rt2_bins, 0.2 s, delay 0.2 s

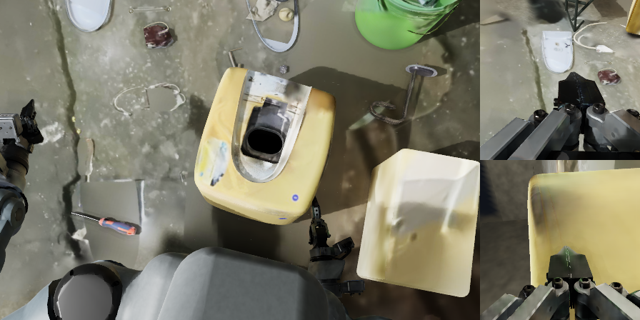R 289 -133 286, 94 29 -15, -14 -4 -99, 0. L 337 568 433, 88 24 -42, 26 -97 0, 0. Camera 104 17 1443, 20 5 -98, 23 -97 0

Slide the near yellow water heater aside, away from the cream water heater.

0 127 128 125 128 129 127 255 128 128 128 128 128 128 255
